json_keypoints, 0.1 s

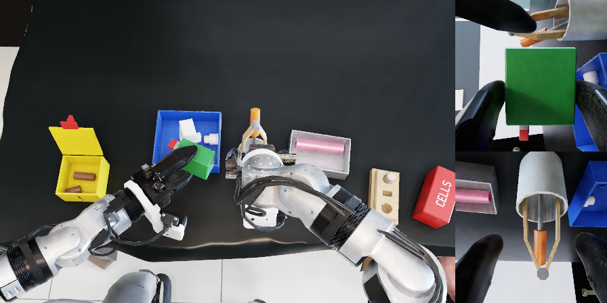R 341 -51 124, 54 10 -84, -19 98 -1, 58. L 307 56 120, 81 -56 -15, -13 7 -99, 52. Camera 91 -61 740, 37 9 -92, 24 -97 0
{"right": {"points": [276.4, -62.8, 224.3, 348.7, -89.6, 124.5, 333.7, -13.1, 123.5]}, "left": {"points": [209.7, 123.2, 137.4, 302.6, 58.2, 84.0, 311.9, 52.9, 155.2]}}

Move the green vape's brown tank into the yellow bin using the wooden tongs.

{"right": {"points": [256.6, -66.1, 242.3, 320.7, -89.1, 136.0, 310.3, -11.8, 141.8]}, "left": {"points": [202.8, 111.6, 126.0, 297.8, 48.1, 78.4, 300.7, 36.8, 137.7]}}
